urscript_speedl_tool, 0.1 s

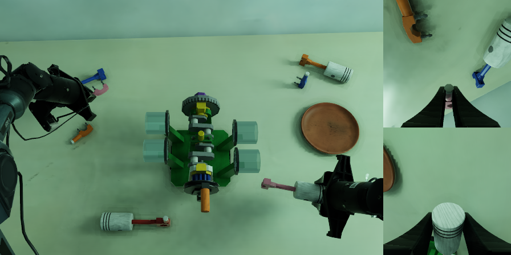R 274 772 214, -19 93 31, -19 28 -94, 40. L -268 772 468, 28 87 40, -63 -15 77, 10. Camera 855, -1 90 44, 100 1 0

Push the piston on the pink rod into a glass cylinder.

speedl(in_tool([-0.012, -0.147, -0.018, -0.08, -0.04, -0.21]), a=5) # right
rq_move(255) # right
speedl(in_tool([-0.005, -0.027, -0.078, -0.26, 0.07, 0.35]), a=5) # left
rq_move(255) # left
